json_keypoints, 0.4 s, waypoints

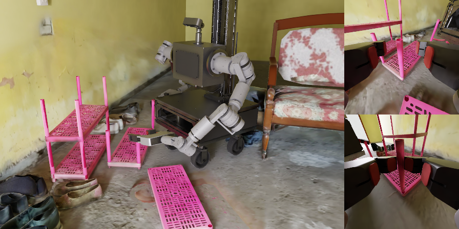R 49 -514 241, 95 17 -24, 16 -98 -7, 3. L 424 -43 254, 0 -96 -26, -100 2 -9, 106. Camera 1239 1547 1042, -52 -78 -34, -83 56 0
{"right": {"points": [-65.1, -534.5, 270.7, 47.5, -502.4, 242.2, 51.2, -524.8, 240.7]}, "left": {"points": [423.5, 72.9, 285.5, 361.2, -41.7, 248.6, 486.7, -44.1, 259.4]}}

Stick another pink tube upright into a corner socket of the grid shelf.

{"right": {"points": [-65.5, -536.0, 267.4, 47.3, -504.9, 238.8, 50.5, -524.6, 237.3]}, "left": {"points": [422.6, 73.5, 281.9, 360.3, -41.0, 244.7, 485.7, -43.3, 254.9]}}
